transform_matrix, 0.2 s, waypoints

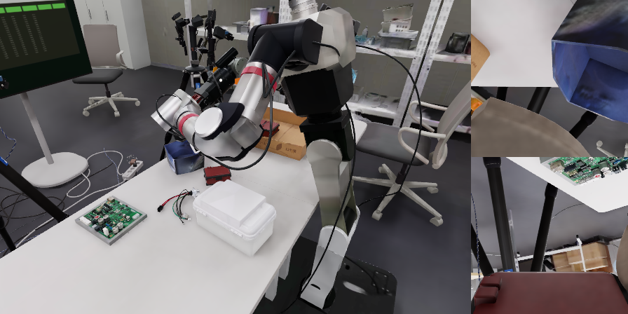R 389 118 308, 35 76 -55, -85 51 16, 72. L 339 193 244, 32 -65 -69, 57 71 -41, 45. Camera -332 924 745, 46 -71 -53, -84 -54 0
right matrix: -0.401 -0.846 0.352 0.389 -0.412 0.509 0.756 0.118 -0.818 0.158 -0.553 0.308; gripper: 0.072
left matrix: -0.758 0.569 0.317 0.339 0.264 0.713 -0.650 0.193 -0.596 -0.409 -0.691 0.244; gripper: 0.045

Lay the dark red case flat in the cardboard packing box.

right matrix: -0.401 -0.846 0.351 0.389 -0.412 0.509 0.756 0.118 -0.818 0.158 -0.553 0.308; gripper: 0.031
left matrix: -0.756 0.572 0.318 0.335 0.264 0.711 -0.652 0.184 -0.599 -0.409 -0.688 0.250; gripper: 0.000
